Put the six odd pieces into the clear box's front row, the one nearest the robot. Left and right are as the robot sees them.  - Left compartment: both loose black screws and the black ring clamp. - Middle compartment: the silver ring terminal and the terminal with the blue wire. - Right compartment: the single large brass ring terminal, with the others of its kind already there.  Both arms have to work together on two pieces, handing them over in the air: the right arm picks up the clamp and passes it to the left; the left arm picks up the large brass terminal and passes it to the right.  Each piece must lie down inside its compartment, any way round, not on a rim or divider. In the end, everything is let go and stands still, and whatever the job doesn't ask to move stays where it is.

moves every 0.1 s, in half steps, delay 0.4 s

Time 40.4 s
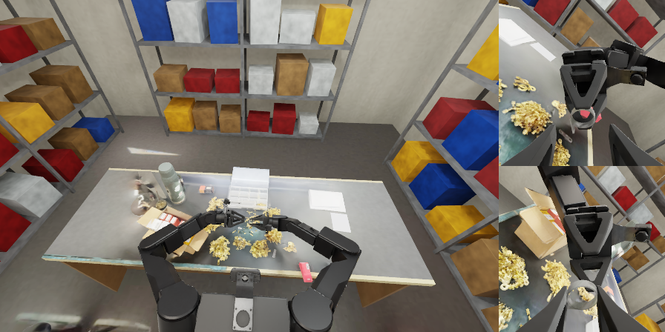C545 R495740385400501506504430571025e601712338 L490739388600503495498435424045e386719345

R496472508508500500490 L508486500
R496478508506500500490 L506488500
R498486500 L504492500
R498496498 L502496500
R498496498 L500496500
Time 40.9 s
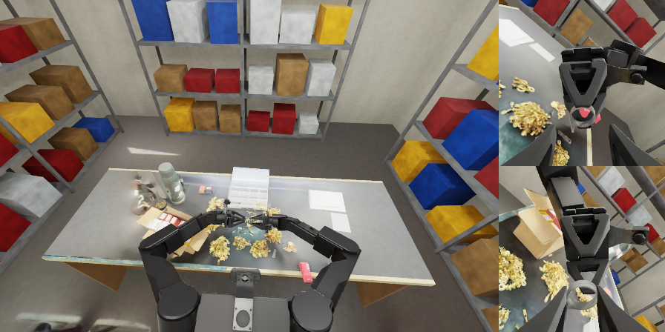C545 R495738386400500506504428569025e601712338 L491738388600502494497435424045e386719345

hold
L510498501
L520496501
L518498499
L514498497
L512500499
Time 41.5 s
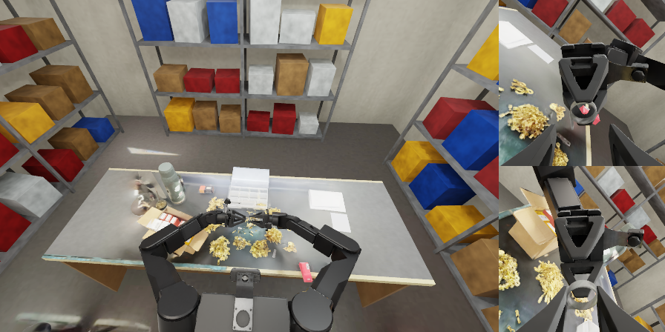C545 R495737387400500506504427568025e601711338 L491737388600501494497435424045e387720345

L516498497
L518498497
L516498497
L518496495
L512496495
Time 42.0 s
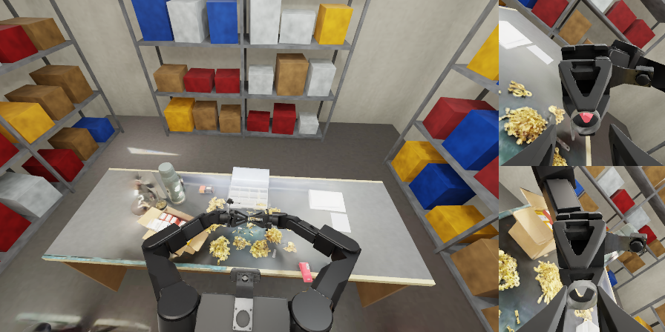C545 R495736387400500506504427568025e601711338 L495738388600501494496434425045e389720346

L506496496
hold
hold
hold
L500498500502500500460
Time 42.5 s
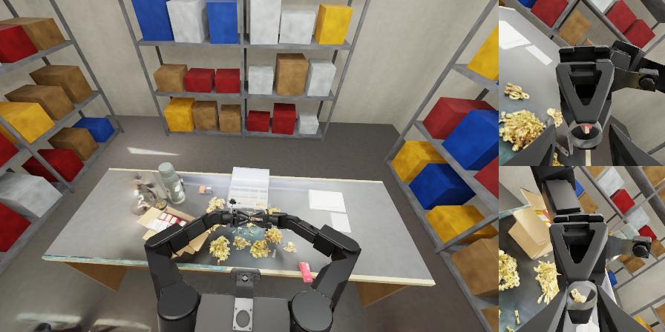C545 R495736387400500506504427568025e601711338 L498738387600501494496434425045e391721347

L502498500502500500460
L500498500502500500470
L500498500500500500475
L500498500500500500475
L500498500500500500475
hold
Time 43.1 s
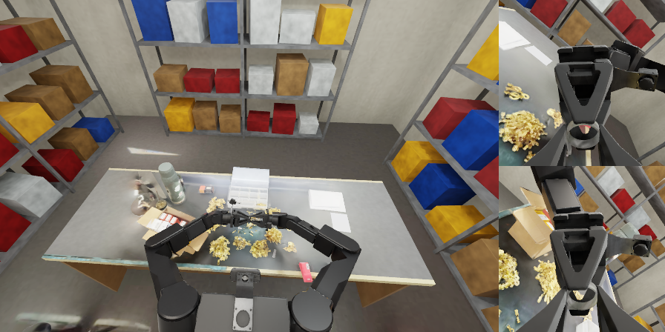C545 R495737387400501506504427568025e601711338 L498738387600501494496435424025e391721347

hold
hold
hold
R500502500500500500514
R500502500500500500514
R500502500500500500513
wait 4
R512502499 L492502500
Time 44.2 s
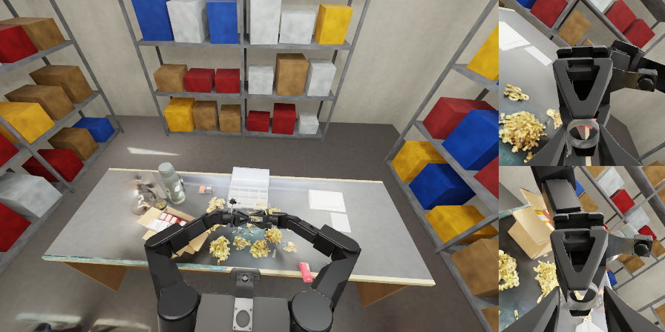C545 R495736387400500506504427568037e601710338 L498737387600501494496435424025e391721347

R524502499 L484502503
R562504499492506500500 L459512522497492512490
R596506499486512499500 L434524544493484526490
R610510500470522498500 L434530566492474540490
R596512497458528498500 L452534573489470547490
R583512487456528498500 L471532562489474547490
R583516483454528499500 L473532562489474547490
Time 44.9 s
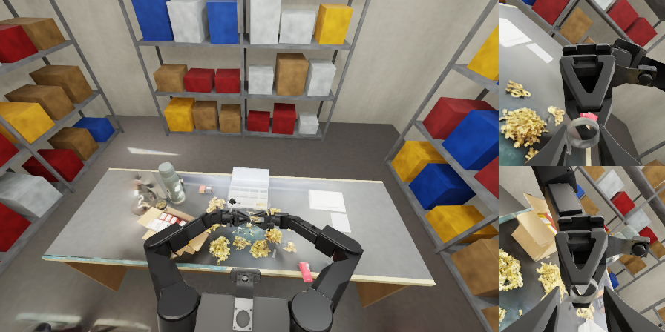C545 R500736386400500506504429570037e604709336 L495738389600506496501433425025e390719347

R587520483454528499500e548492427 L471536564487474547490e515466521
R587522483452528499500e544492427 L477534563489474547490e530470528
R585530479450528501500 L488534565488474545490
R587544473448528499500 L486532569489476547490
R571542476458522498500 L478534575489474549490
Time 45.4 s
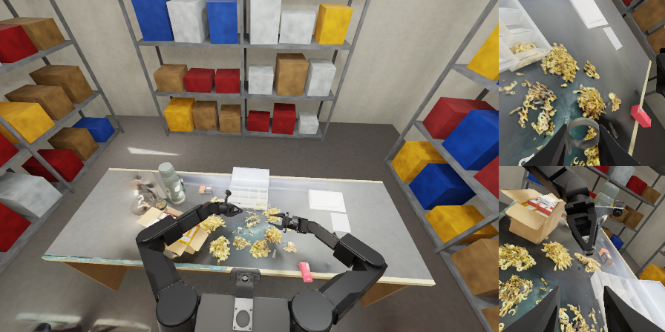C545 R523736387404508529523458588037e617703321 L484748408586548518548436440025e387707349

R555542475466516496500 L476538577489472549490
R533536480474510499500 L476540575489470549490
R523528481484506499500 L474540578487470549490
R515524487490504499500 L472542576487470551490
R511522487494502500500 L466542578489468551490
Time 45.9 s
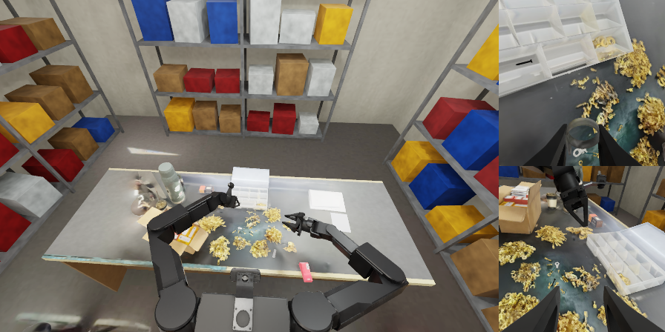C545 R542737386414522545545494589037e625698308 L478758426547584527586463465025e404698360

R509520487494502500500 L471542558494476532490e607518516
R509522487494502498500 L474542539501484516490
R509522487494502498500 L475546511496490502490
R509522487494502498500 L480552497494494502490
R507520488494502498500 L498534494
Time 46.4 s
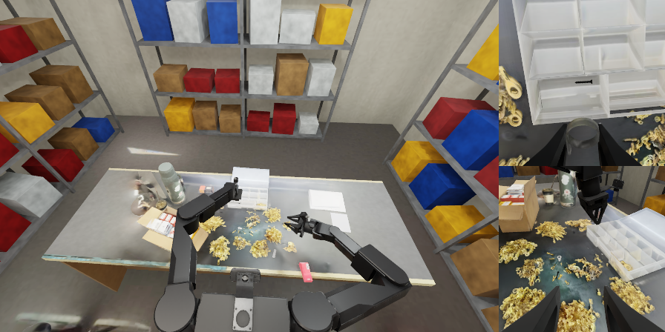C545 R544738386414524546546497589037e626697306 L474766442503597525599500486025e430694368

R503518490 L504518496
R500516492 L500516494
R500510496 L498516494
R500504498 L498516494
L498516494
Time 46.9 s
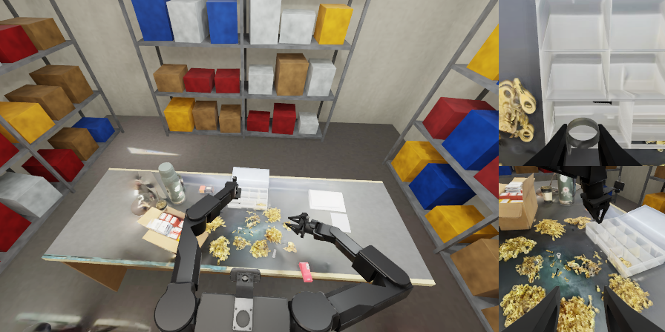C545 R545739385415525546547498588037e626697305 L471771444502597524600501490025e436697369

L498516494
L498510496
L498504500
hold
hold
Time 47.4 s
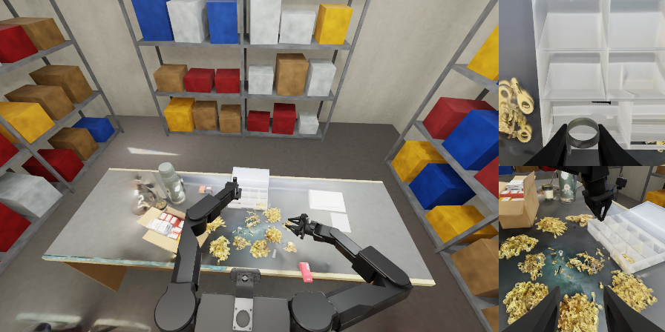C545 R545740384415526546547499588037e626697305 L472772444502597523600501490025e437697369

L502510500
L502522500
L500532498
L498532498
L496518500
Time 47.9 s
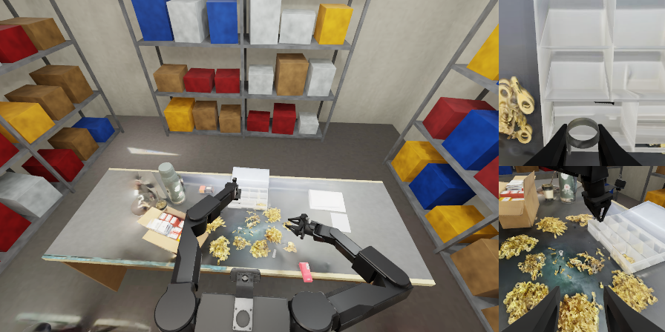C545 R545740384415526546547499588037e626697305 L471773444501597523600501491025e437698369

L496512502
L498512502
L498518500
L500516498
L498512500
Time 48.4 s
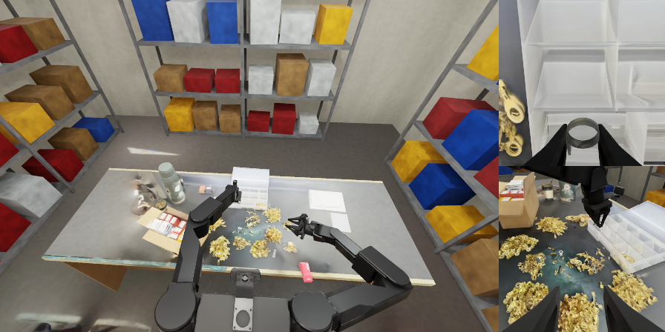C545 R545740384415526546547499588037e626697305 L471778444502597523600501491025e439701369

L498512504
L498514504
L498512500
L498506498
L496500500500500500514
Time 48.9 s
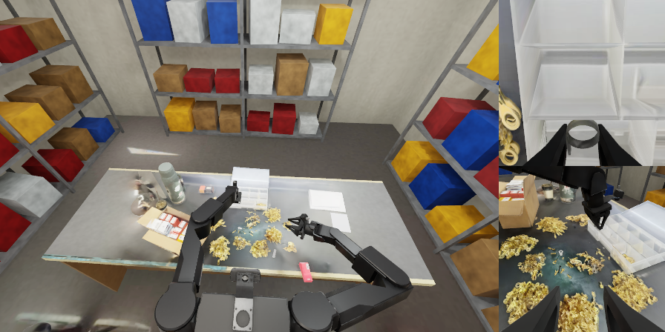C545 R545740384415526546547499588037e626697305 L471781444502597523600501490025e440703368

L498500500500500500508
L496500500500500500506
hold
hold
L496500500
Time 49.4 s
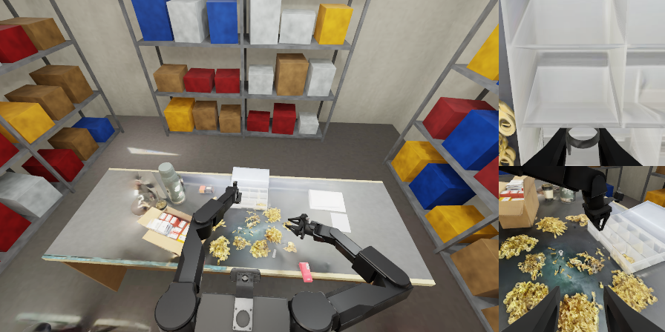C545 R545740384415526546547499588037e626697305 L471782444502597523600501491029e442704368

L496500500
L496500500
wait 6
L498492506
L497484510
L497470514
L503458516
L507440518
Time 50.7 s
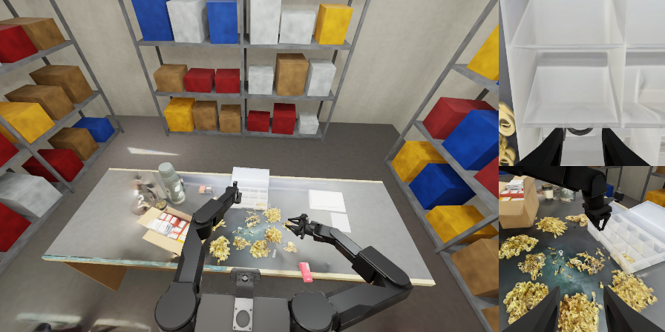C545 R545740384415526546547499588037e626697305 L472782444502597523599500490033e442704368

L507430518
L510428503502528504500
L506432492500552506500
L503452476500556508500
L512472463500556508500
